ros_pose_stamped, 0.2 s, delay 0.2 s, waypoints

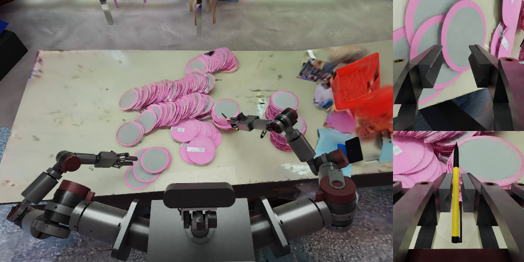R 572 -184 172, 57 44 -70, 62 -79 1, 10. L 375 356 95, 27 -64 -72, 28 -67 69, 33. Camera -160 1 1267, 52 1 -85, -2 -100 -2
right_pose: {position: {x: 0.5720, y: -0.1840, z: 0.1723}, orientation: {x: -0.870, y: -0.301, z: -0.369, w: 0.123}}
right_gripper: {position: 0.0103}
left_pose: {position: {x: 0.3750, y: 0.3560, z: 0.0948}, orientation: {x: 0.910, y: 0.185, z: 0.072, w: 0.365}}
left_gripper: {position: 0.0328}

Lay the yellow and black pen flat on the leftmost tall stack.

right_pose: {position: {x: 0.6664, y: -0.1772, z: 0.1586}, orientation: {x: -0.900, y: -0.170, z: -0.393, w: 0.078}}
right_gripper: {position: 0.0000}
left_pose: {position: {x: 0.3753, y: 0.3563, z: 0.0949}, orientation: {x: 0.910, y: 0.183, z: 0.073, w: 0.366}}
left_gripper: {position: 0.0341}
